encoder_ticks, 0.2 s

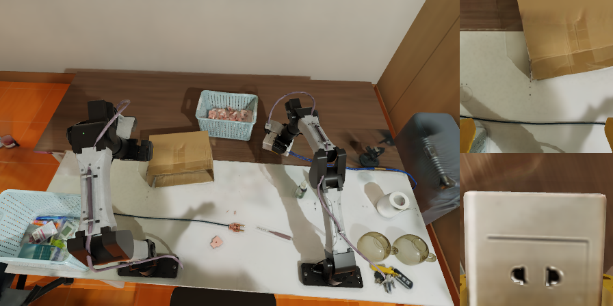R joints 12 150 140 -66 -16 -57, 535 -154 39, 16 32 -93, 94 -35 5, 68. L joints 13 77 97 -84 7 12, 274 356 304, 45 -1 -89, -1 -100 1, 94. Camera -189 33 993, 57 2 -82, 5 -100 1
2181,3758,3639,1293,1871,1403,68,2193,2927,3154,1092,2124,2185,94

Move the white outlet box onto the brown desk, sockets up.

2181,3787,3642,1290,1842,1397,27,2193,2927,3154,1092,2124,2185,94
